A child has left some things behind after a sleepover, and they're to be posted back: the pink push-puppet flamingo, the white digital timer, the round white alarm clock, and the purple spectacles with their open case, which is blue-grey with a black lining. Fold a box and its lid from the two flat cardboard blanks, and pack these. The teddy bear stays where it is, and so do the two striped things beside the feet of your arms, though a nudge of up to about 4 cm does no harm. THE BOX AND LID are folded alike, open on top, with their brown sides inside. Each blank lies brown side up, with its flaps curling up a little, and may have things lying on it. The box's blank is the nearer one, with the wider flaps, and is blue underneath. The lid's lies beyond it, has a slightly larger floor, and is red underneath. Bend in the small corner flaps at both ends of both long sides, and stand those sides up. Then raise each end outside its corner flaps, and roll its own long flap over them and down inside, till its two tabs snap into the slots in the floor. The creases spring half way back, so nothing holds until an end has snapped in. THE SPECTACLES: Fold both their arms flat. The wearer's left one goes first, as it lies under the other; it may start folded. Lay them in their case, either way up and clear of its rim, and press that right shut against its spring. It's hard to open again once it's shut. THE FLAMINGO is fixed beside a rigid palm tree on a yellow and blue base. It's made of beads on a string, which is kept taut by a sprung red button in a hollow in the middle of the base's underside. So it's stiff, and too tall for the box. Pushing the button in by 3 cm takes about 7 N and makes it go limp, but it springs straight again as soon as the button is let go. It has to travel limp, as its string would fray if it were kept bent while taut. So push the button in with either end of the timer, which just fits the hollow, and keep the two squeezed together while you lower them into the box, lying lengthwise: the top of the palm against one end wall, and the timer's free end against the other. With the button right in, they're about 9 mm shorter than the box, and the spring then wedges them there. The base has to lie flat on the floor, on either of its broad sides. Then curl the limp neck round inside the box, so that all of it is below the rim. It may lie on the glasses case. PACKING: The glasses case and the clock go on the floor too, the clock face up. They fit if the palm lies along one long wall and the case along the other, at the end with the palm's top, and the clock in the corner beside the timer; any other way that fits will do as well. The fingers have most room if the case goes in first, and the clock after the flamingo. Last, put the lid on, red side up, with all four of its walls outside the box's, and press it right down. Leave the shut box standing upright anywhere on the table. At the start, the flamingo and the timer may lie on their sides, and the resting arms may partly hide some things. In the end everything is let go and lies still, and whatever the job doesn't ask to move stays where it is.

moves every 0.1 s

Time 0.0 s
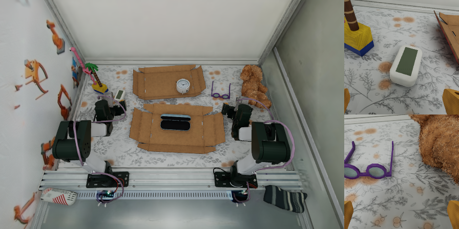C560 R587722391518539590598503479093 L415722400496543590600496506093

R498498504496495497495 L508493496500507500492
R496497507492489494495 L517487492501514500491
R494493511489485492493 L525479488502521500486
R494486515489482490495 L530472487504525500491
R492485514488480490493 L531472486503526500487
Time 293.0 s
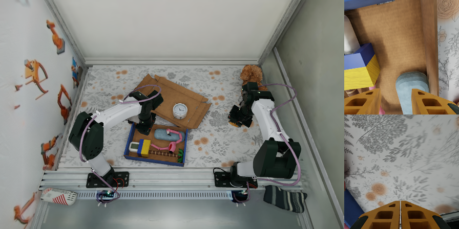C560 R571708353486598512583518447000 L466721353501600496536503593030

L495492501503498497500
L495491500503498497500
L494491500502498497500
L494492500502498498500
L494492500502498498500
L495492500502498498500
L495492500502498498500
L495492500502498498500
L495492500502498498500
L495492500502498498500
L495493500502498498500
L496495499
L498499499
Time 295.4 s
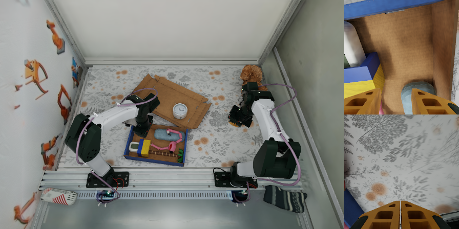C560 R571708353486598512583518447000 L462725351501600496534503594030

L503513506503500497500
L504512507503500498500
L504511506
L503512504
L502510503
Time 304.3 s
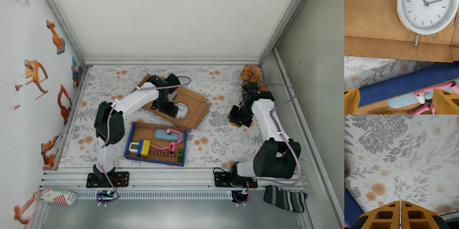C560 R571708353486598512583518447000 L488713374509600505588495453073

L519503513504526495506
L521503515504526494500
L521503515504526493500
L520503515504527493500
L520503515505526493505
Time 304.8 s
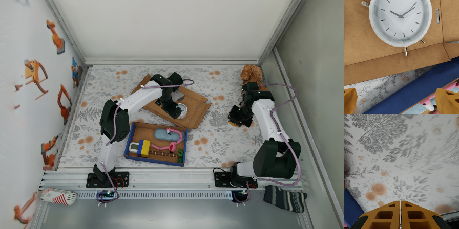C560 R571708353486598512583518447000 L494715378513599504566495425079

L520503516505526493505
L520503516504526493500
L519503516504526493500
L519503515504526493500
L516504513503526494500
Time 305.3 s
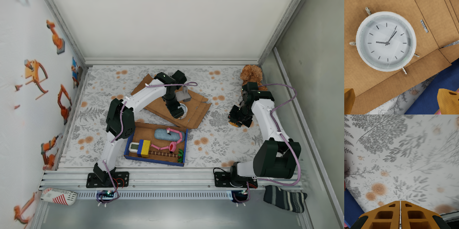C560 R571708353486598512583518447000 L501717382518598504539497408083

L516503514503526494506
L514504513502526494506
L508504508500518495500
L506504506499517496500
L505504505499515496500
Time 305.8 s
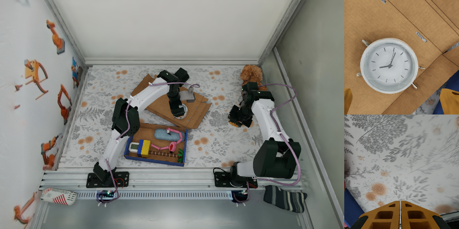C560 R571708353486598512583518447000 L506718387523597503513500401088

L507503507499515496500
L504504504498511497500
L503504504498510497505
L503504503498511497505
L504504504498512496500
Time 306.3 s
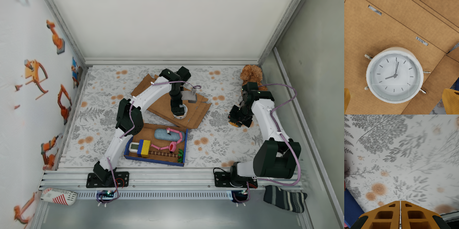C560 R571708353486598512583518447000 L509719389524597502497503400093

L504504505498512496500
L501504502497508497500
L500503500496504498500
L498503499496501498500
L499502499496500497500
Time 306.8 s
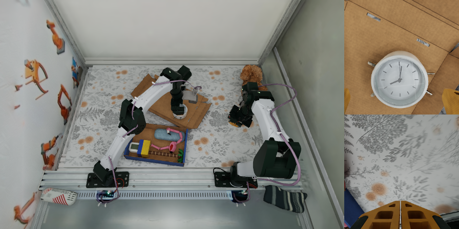C560 R571708353486598512583518447000 L510719390525597501488504401093

L499503499496500497500
L499503499496500497500
L499503499496499497500
L498503499496499498500
L498503499496499498500
L498503499496499498500
L498503500496499497500
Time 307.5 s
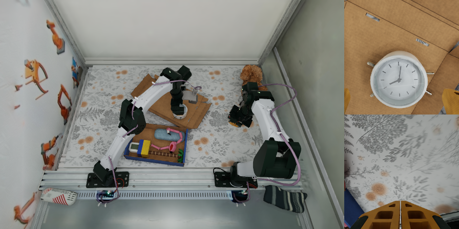C560 R571708353486598512583518447000 L510719389525597500488503401093

L499503500496499497500
L499503500497499498500
L499503500497499498500
L499503499497499498500
L499503499497499498500
L499503499497499498500
L499503499497499498500
L499503500497499498500
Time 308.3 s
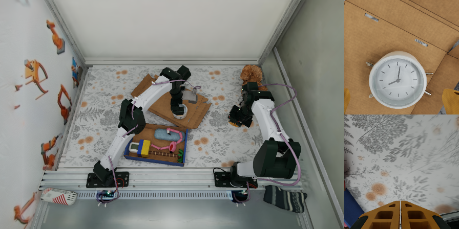C560 R571708353486598512583518447000 L510720389526597498488502401093

L499502500
hold
hold
hold
L501499501
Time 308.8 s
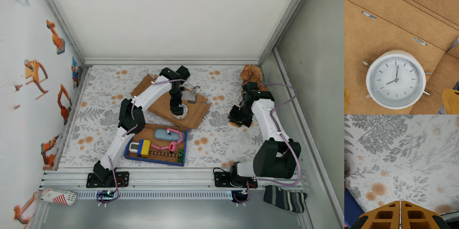C560 R571708353486598512583518447000 L510720389526596497488500401093

hold
L501498501
L501498501
L500508502501497502500
L500515503501496505500
L500519503501494506500
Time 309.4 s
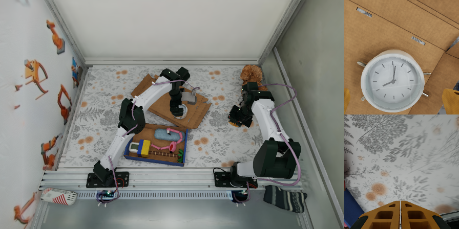C560 R571708353486598512583518447000 L509722388525597495489498401093

L501518506503493506500
L500517507503494506500
L501519505503496506500
L502518504503497506500
L503517503503498505500
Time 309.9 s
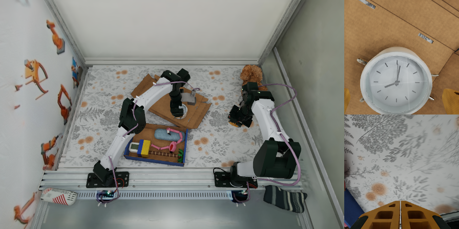C560 R571708353486598512583518447000 L508726390522597497493498400093

L503518502502498506500
L503519501502498506500
L503518501502498506500
L503512502503499504500
L503509502503499504500
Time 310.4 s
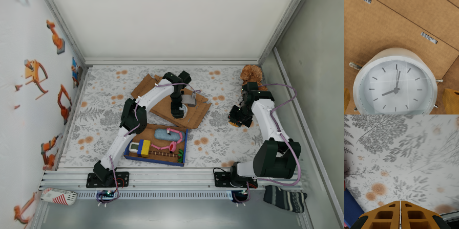C560 R571708353486598512583518447000 L509730389519598497494498400093

L502508502503499503500
L502507502503499503500
L502507501503499503500
L503505502503499503500
L503504502503499503500
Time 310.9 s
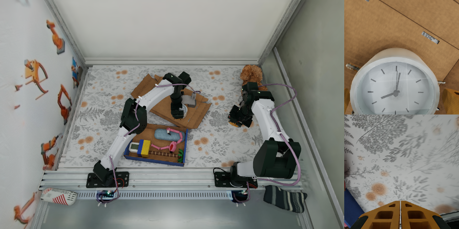C560 R571708353486598512583518447000 L508731389519598496494498400093

L503503502503499503500
L503503502503499503500
L503503502503499503500
L503503503503499503500
L504503503503499503500
L504503503504499502500
L503502502503499503500
L503502502503499503500
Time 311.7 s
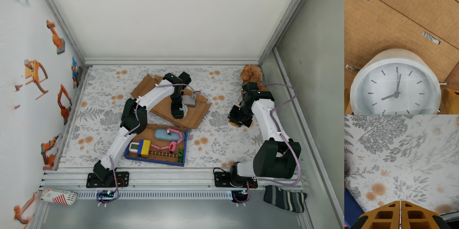C560 R571708353486598512583518447000 L509731390519598496494498400093

L502501502503499503500
L503501502503499502500
L503501502503499503500
L503501502504499502500
L503501502504499502500
L503502502503499503500
L503499502504499502500
L503499503504499502500
L504499503504499502500
L503499502504499502500
L503499503504499502500
L503499503504499502500
L504499503503499503495
L506499503503499503495
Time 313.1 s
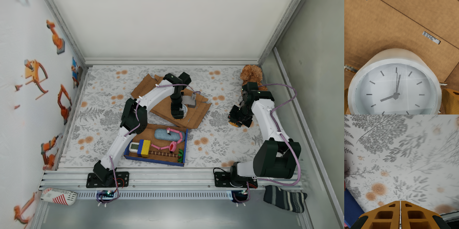C560 R571708353486598512583518447000 L509731390519598497494498400090

L506499504504499502490
L503502500502499503490
L501503499502499504490
L500503499502498504490
L500503499502498504495
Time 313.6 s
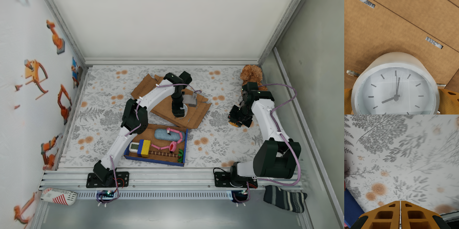C560 R571708353486598512583518447000 L510731391520598498494499400081

L500503499502498504495
L500503499502498504495
L500503499502498504505
L495485495501499503500
L490468491501499503500
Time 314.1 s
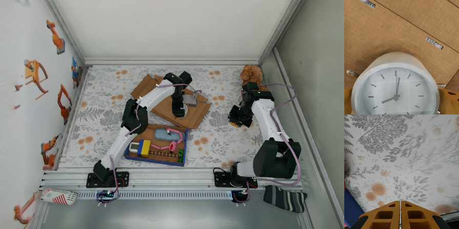C560 R571708353486598512583518447000 L510731390519598498494499400081

L480454486501493503500
L473440482502487502500
L469428480504482500500
L468421481506479498500
L468439483506475498500
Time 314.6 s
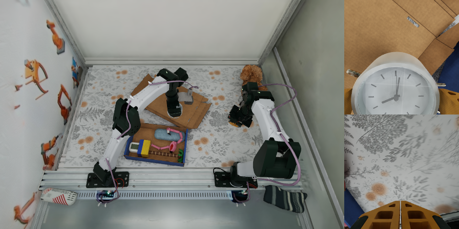C560 R571708353486598512583518447000 L501715383517599499509497400081

L468462483504473499500
L468481485503471500500
L472486492505470498500
L474483497508470497500
L475477498510470496500
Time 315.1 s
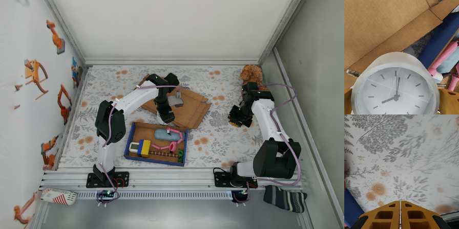C560 R571708353486598512583518447000 L488714372511599498540494408081

L476475498511470495500
L475476497510469495500
L474479497509469496500
L474481497509469497500
L473483496509469497500
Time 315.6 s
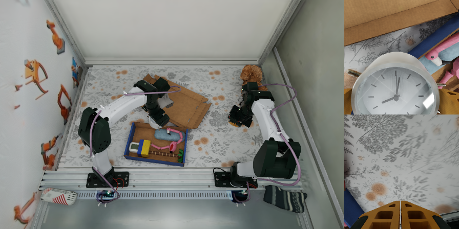C560 R571708353486598512583518447000 L477711365511599505568496426081

L473483495509469497500
L472482495509469497500
L472483495509469497500
L471484494508469498500
L470485493508469498500
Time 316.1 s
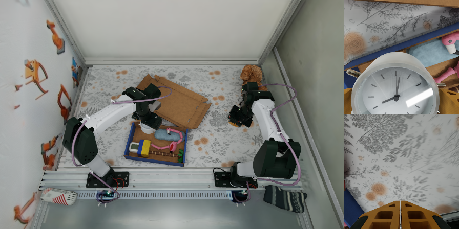C560 R571708353486598512583518447000 L467710358508599509588497453081

L470486494508470498500
L472487494508472499500
L477487497507477499500
L484493502507484500500
L489499504506490500500
